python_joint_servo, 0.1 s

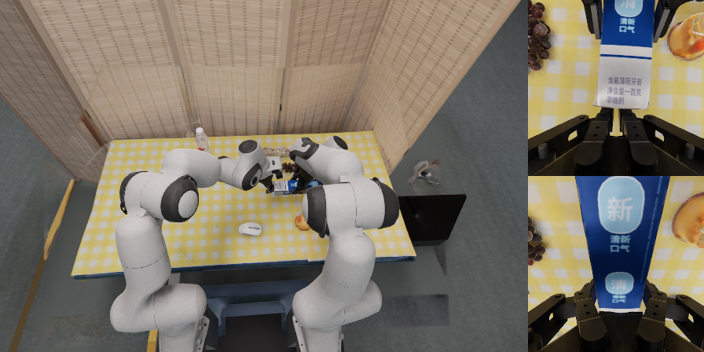R joints 9 15 -11 -129 41 134 10, 523 -196 115, -2 43 -90, -100 -3 0, 52. L joints 6 31 -37 -119 7 154 8, 526 -98 96, 3 -30 -95, -100 -10 0, 8. Camera -147 -16 1242, 54 -4 -84, -3 -100 2
right.servo_j([0.163, 0.257, -0.192, -2.251, 0.719, 2.334, 0.171])
right.gripper.move(0.052)
left.servo_j([0.108, 0.548, -0.640, -2.080, 0.126, 2.693, 0.143])
left.gripper.move(0.008)

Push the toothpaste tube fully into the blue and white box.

left.servo_j([0.234, 0.497, -0.698, -2.166, 0.093, 2.703, 0.234])
